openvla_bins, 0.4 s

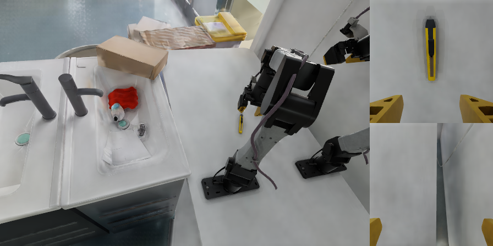R 555 -226 689, -18 17 97, 97 -13 20, 94. L 257 -46 759, -13 62 78, 97 25 -4, 50. Camera 652, 11 -59 -80

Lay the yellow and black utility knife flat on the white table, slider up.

128 128 128 128 128 128 255 128 127 128 128 129 127 137
